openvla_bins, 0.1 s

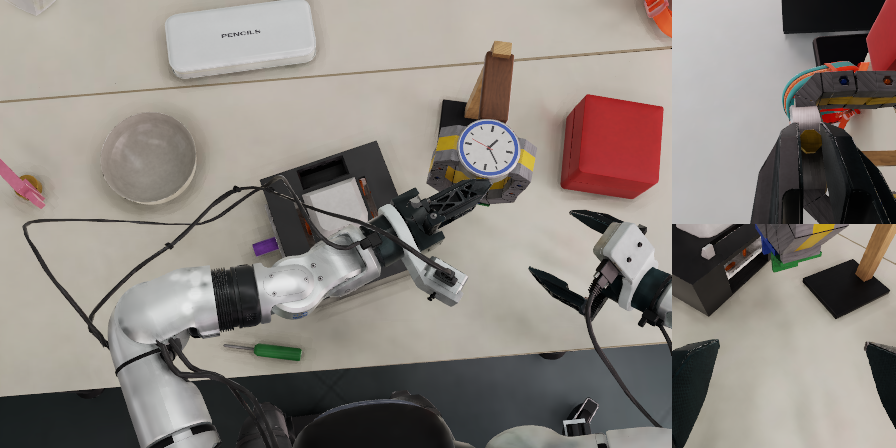R 261 24 845, -70 -43 57, 62 -76 20, 82. L 150 -36 749, 88 -46 13, -1 25 97, 12. Camera 938, 0 -24 -97

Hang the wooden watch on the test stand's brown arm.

128 128 128 128 128 128 255 132 120 131 128 129 129 0
